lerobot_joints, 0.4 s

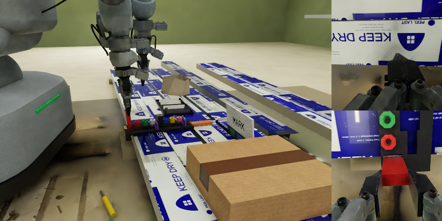R joints -6 84 -77 94 138 -5 74, 255 99 147, 5 1 -100, 26 -96 1, 27. L joints -6 -25 79 -113 -145 15 -64, 293 284 197, -3 9 -100, 25 -96 -9, 0. Camera 379 -722 448, 1 94 -34, 100 -1 0
{"right_j1.pos": -5.6, "right_j2.pos": 84.3, "right_j3.pos": -77.5, "right_j4.pos": 94.1, "right_j5.pos": 138.1, "right_j6.pos": -5.4, "right_j7.pos": 73.8, "right_grip.pos": 27, "left_j1.pos": -6.3, "left_j2.pos": -25.2, "left_j3.pos": 79.0, "left_j4.pos": -113.4, "left_j5.pos": -144.5, "left_j6.pos": 15.0, "left_j7.pos": -63.7, "left_grip.pos": 0}

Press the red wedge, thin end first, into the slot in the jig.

{"right_j1.pos": -5.5, "right_j2.pos": 85.1, "right_j3.pos": -79.3, "right_j4.pos": 92.3, "right_j5.pos": 138.4, "right_j6.pos": -5.0, "right_j7.pos": 71.9, "right_grip.pos": 0, "left_j1.pos": -6.3, "left_j2.pos": -25.2, "left_j3.pos": 79.0, "left_j4.pos": -113.4, "left_j5.pos": -144.5, "left_j6.pos": 15.0, "left_j7.pos": -63.7, "left_grip.pos": 0}
